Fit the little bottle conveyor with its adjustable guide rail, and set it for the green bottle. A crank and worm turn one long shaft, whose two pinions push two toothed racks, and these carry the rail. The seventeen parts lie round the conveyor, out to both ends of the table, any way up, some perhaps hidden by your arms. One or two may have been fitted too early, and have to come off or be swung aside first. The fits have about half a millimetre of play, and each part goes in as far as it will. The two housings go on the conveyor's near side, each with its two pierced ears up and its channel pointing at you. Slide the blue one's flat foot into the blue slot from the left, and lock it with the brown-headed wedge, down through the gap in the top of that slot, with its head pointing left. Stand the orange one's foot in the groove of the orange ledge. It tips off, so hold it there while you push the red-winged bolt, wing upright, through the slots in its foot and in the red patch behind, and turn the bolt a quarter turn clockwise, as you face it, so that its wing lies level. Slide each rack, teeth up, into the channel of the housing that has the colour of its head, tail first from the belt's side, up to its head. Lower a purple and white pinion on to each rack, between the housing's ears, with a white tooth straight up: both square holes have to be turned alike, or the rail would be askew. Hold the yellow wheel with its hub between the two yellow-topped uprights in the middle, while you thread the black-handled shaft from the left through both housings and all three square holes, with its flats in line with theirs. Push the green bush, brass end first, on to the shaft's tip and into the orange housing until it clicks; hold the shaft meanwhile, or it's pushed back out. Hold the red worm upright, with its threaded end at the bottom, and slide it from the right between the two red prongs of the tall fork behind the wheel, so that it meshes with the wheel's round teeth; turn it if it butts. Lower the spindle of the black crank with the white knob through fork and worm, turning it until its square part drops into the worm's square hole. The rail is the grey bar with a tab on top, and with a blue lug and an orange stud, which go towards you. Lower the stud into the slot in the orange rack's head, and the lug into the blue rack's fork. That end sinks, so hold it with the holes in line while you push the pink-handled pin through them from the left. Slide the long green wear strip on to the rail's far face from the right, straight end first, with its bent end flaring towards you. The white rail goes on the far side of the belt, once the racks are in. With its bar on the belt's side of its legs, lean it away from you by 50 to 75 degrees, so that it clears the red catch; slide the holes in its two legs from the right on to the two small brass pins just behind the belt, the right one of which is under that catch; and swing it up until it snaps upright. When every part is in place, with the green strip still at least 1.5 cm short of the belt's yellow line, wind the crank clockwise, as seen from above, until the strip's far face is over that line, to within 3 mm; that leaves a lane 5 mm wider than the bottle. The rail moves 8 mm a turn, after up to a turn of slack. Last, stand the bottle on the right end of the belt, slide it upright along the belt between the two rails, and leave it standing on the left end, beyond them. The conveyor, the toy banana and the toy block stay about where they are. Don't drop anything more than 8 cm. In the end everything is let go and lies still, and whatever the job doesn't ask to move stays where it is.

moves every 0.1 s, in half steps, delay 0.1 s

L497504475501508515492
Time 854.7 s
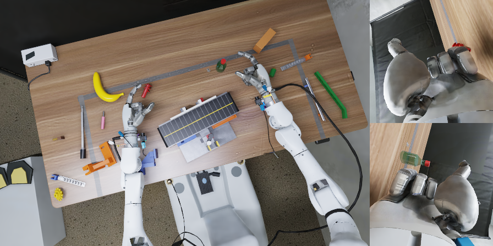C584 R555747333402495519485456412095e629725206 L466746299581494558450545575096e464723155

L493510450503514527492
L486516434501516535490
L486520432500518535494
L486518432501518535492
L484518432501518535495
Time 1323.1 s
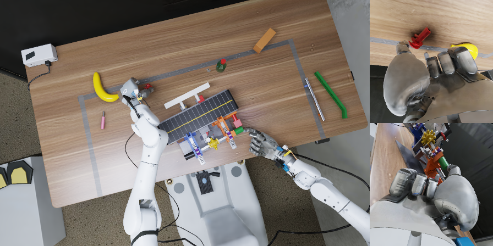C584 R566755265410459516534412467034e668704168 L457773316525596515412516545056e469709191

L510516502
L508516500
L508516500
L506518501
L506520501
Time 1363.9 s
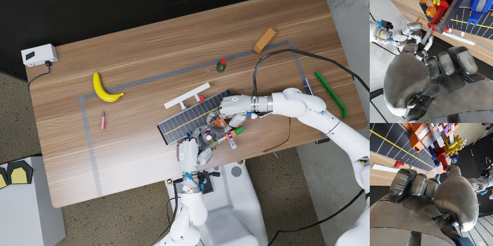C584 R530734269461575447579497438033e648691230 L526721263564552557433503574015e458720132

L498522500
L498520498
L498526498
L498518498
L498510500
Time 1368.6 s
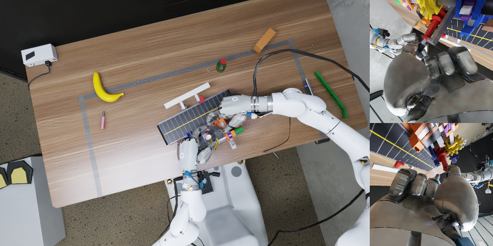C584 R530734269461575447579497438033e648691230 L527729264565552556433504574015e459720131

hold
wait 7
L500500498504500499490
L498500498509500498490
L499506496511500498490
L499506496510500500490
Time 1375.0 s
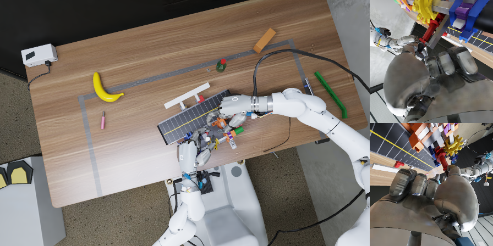C584 R530734269461575447579497438033e648691230 L526731263566543561433498574015e459720128

L498506498
L498506498
L500504500
L500504500
L502504502
L504504503
L504502501
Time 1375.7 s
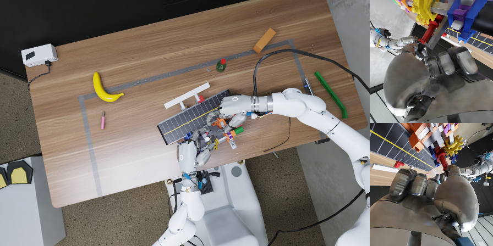C584 R530734269461575447579497438033e648691230 L526732263566544561433498574014e459720128

L504500501
L504500499
L504500499
L502500498
hold
L502502498
L500506498
L502506498
L502506498
L502506498
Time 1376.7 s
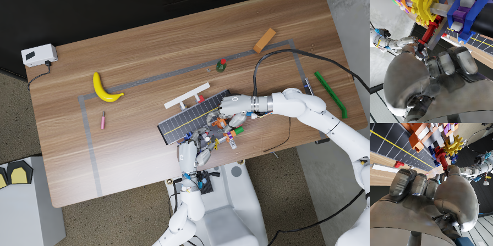C584 R530734269461575447579497438033e648691230 L526732263566544561433498574014e459720128

L502506498
L502506498
L502506500
L502504500
L500504500
L500504500
L502504500
L502504500
L500504498
L500504498
L500502500
L500500500
L500500500500500500524
L500500500500500500524
L500502500500500500518
L500496502
L500494502
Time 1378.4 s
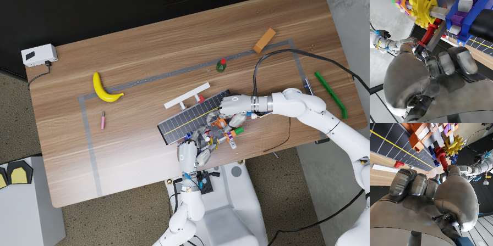C584 R530734269461575447579497438033e648691230 L527734262566544560433499574033e459720128

L498492502
L498492502
L498476502
L498460502
L497434504
L498420502
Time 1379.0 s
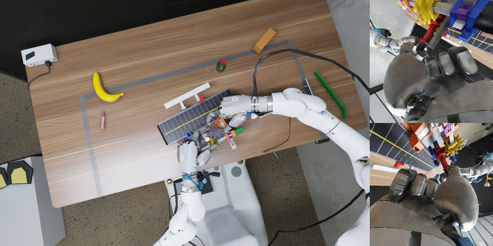C584 R530734269461575447579497438033e648691230 L527729262566545560433500574033e459720128

L500438502
L500466502
L497488504
L497490504
L497488504
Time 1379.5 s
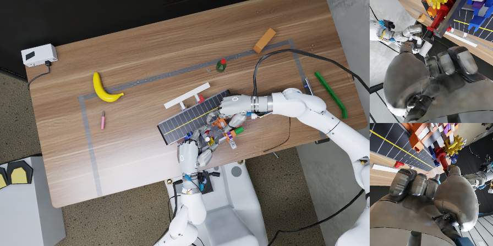C584 R530734269461575447579497438033e648691230 L527723262566544560433499574033e458719129

L498488502
L498490502
L498490502
L498490502
L498490502
L498490502
L498490502
L498494502
L498496502
L498498502
L498498502
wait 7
L465474501495494503500
L430450503491486504500
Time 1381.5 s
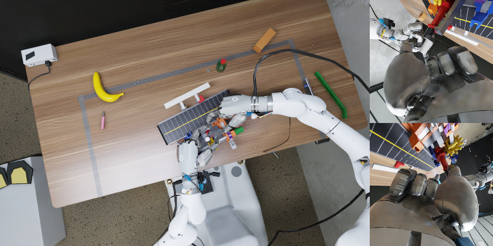C584 R530734269461575447579497438033e648691230 L525721263566545561432499574033e457719129

L423452500491486504500
L434482494489488504500
L434498495489488504500
L460500496493492503500
L458502496491492502500
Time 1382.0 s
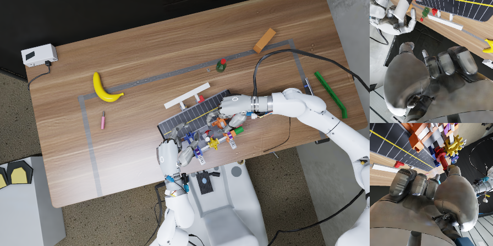C584 R530734269461575447579497438033e648691230 L507714264556552565424501565033e453715128

L443504497489490502500
L429498499491486504500
L460504496491492502500
L460504496491492502500
L443502499491490502500
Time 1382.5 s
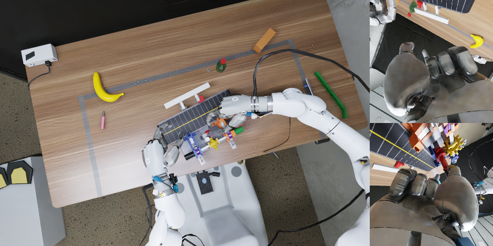C584 R530734269461575447579497438033e648691230 L493714264549558565418504558033e452713127

L429498501491486504500
L458504498492492500500
L459502500494492501500
L443500501491488502500
L426500502489486504500
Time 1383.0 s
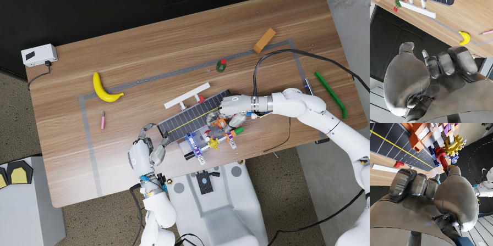C584 R530734269461575447579497438033e648691230 L477714264540564565413505548033e450712127

L455496504495492503500
L453498503495492503500
L441504501491488502500
L422500501489484504500
L455498504493492503500
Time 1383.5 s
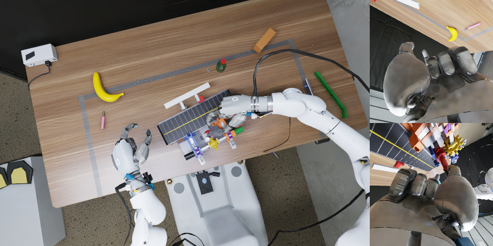C584 R530734269461575447579497438033e648691230 L464714264532569564408506540033e449711130

L452494505495492503500
L440500503491488502500
L422498503491484504500
L453494503495492503500e481480515
L453496503493492503500e479476514
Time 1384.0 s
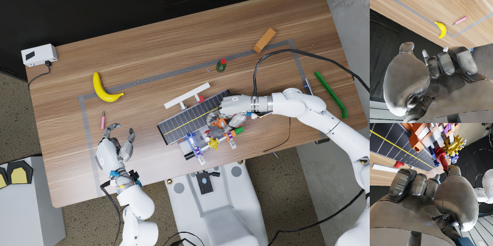C584 R530734269461575447579497438033e648691230 L449714265525574562405506530033e446708134

L436500502491488504500
L420494505491484506500
L448492504495490505500
L440492503495490507500
L435506502491488506500
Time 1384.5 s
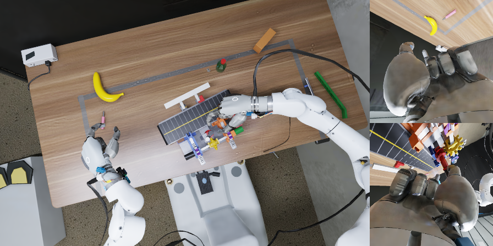C584 R530734269461575447579497438033e648691230 L436714266518579559403506522033e440701137

L422512501489486506500
L447502502495492505500
L453514503495492505500
L451538503491490502500
L439546501491488502500e488478510
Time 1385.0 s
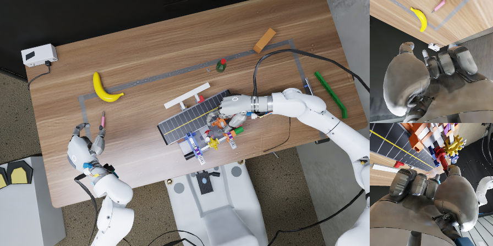C584 R530734269461575447579497438033e648691230 L422718266510583555401503513033e437695140

L459524502495492503500e487474504
L465532500495494503500
L469550502495496503500
L468572498493494503500
L480548496496496501500
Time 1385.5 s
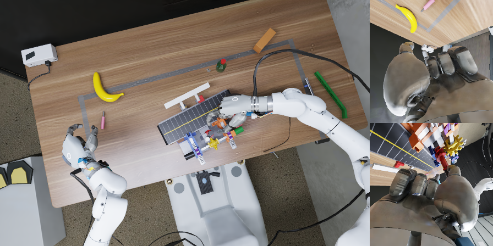C584 R530734269461575447579497438033e648691230 L412731266504586551400501506033e435693141

L490546500
L492562500
L495590493494498497500
L497564493
L500556498
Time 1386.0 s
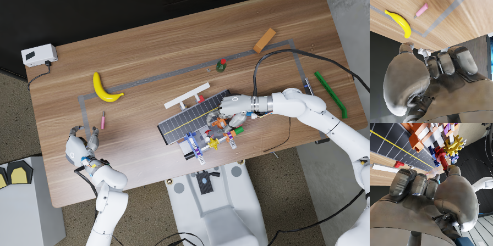C584 R530734269461575447579497438033e648691230 L409743266503586550400501504033e437696141

L498560502
L501584496498498500500
L501560494
L502558498
L500558502
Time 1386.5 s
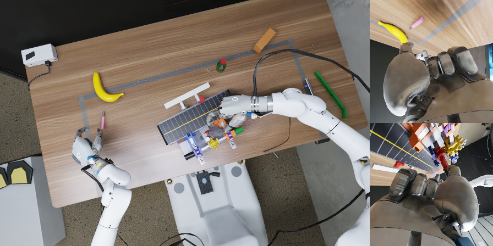C584 R530734269461575447579497438033e648691230 L408756267502586550400500503033e440701142

L503570496e524536504
L502556498e524534504
L507540497
L510536500
L505530505
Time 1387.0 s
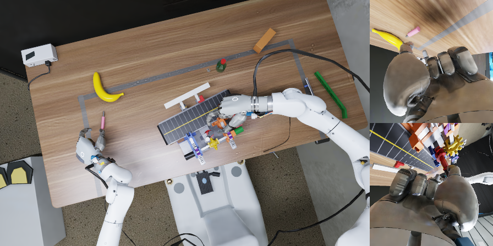C584 R530734269461575447579497438033e648691230 L407767267502586550400500503033e443706142

L507530507
L504522509
L504518509
L505518507
L505518505
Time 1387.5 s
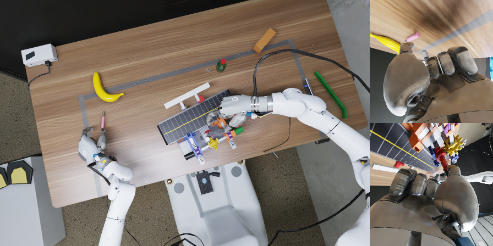C584 R530734269461575447579497438033e648691230 L407772268502586550400500503033e445708144

L505518505
L505514505e513514507
L506508503e511514504
L508508500
L507512495
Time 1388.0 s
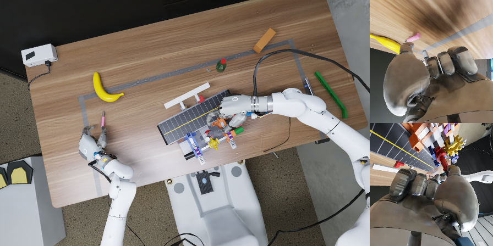C584 R530734269461575447579497438033e648691230 L407774270502586551400500503033e446710146

L505508497
L503508496
L505506497
L505506497
L505506497
L505506497
L505506497
L505506497
L504504499
hold
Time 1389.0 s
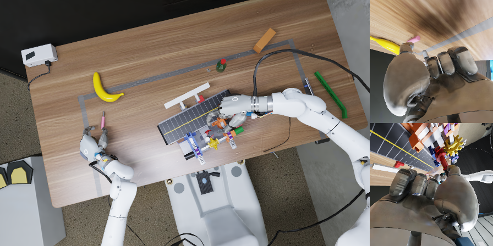C584 R530734269461575447579497438033e648691230 L408775269502586550400501503033e446710145

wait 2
L498502500499500485500
L496504501497500471500
L486498499498498467500
L482496501500498467500
L482496501500498467500
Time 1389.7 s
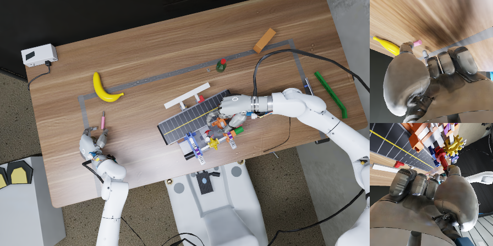C584 R530734269461575447579497438033e648691230 L408777269523584549403525503033e444707145

L480496500498498469500
L479496502500498469500
L479494504500498467500
L479494502500498467500
L477492504500498467500
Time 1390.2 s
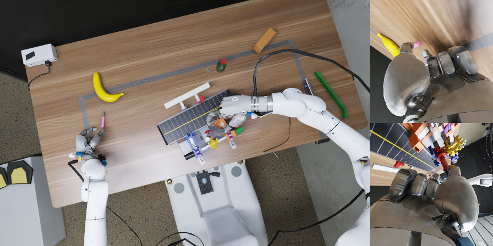C584 R530734269461575447579497438033e648691230 L407778269548574547415553502033e441703148

L477492506500498467500
L477494506500498467500
L479496504500498467500
L481500503498496467500
L485502501497496481500
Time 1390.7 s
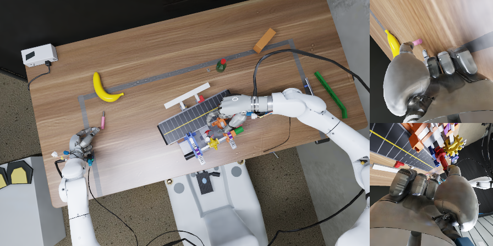C584 R530734269461575447579497438033e648691230 L405777269567558547433575502033e439699154

L489502502
L496506499
L496506497
L496506497
L498506498
L498506498
L498506498
L498506498
L498506498
L498506498
L499506496
L499506496
L501502494499500514500
L503498493501500527500
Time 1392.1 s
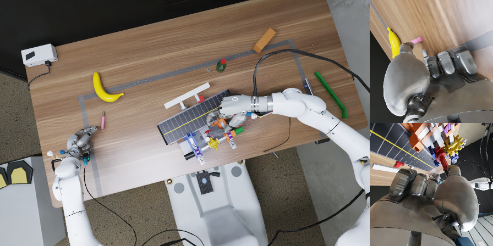C584 R530734269461575447579497438033e648691230 L403777270566557548434575501033e439699155

L512494490502502533500
L515498487499502536500
L517500485499502538500
L519496487501502539500
L519496487501502539500
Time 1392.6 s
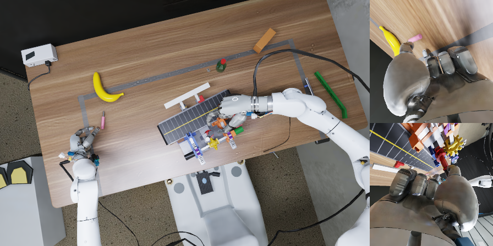C584 R530734269461575447579497438033e648691230 L404774269544575549413549502033e440702147

L519496487499502538500
L520496490499502536500
L522496494501502537500
L522496494501502537500
L522498494501502537500
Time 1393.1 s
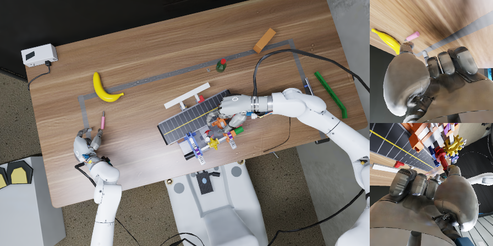C584 R530734269461575447579497438033e648691230 L405771267517585550402519502033e443705143

L516508501501502525500
L513516507500500508500
L504514509499500504500
L500506512501500506500
L500510512501500506500
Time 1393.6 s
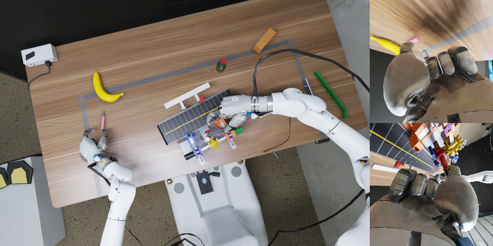C584 R530734269461575447579497438033e648691230 L408774267503587549400502503033e446710144

L502510513501500504500
L500504510
L499498506
L499496504
hold
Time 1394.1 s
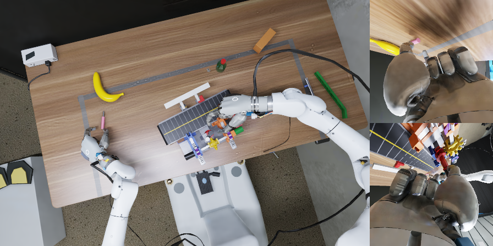C584 R530734269461575447579497438033e648691230 L408776269501587550400500503033e447711146

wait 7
L501510506
L502518513
L505520515
L503514515
L504510513
L502510511
